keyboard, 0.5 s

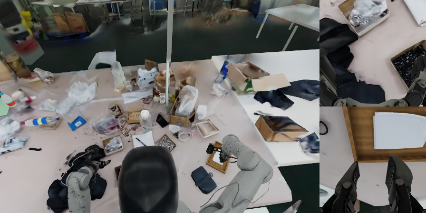R 433 1135 510, 2 100 3, 51 -3 86, 44. L -433 1040 482, 14 61 78, 98 2 -19, 120. Camera 1230, -2 73 68, 100 3 0

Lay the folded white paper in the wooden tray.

R> r2
